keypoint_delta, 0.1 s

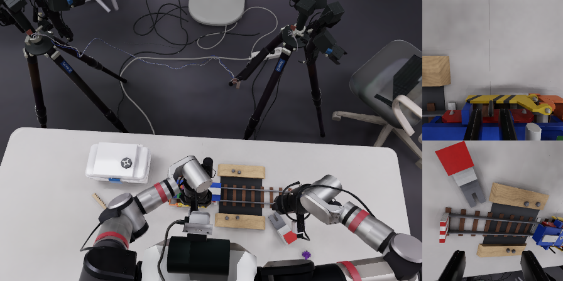R 255 1164 204, -27 96 2, -95 -26 -17, 60. L -68 1271 231, -3 96 -26, -100 0 8, 16. Camera 1358, -1 93 37, 100 1 0

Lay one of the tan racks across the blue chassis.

R500500500504501501496499499 L493468505496500503505499501
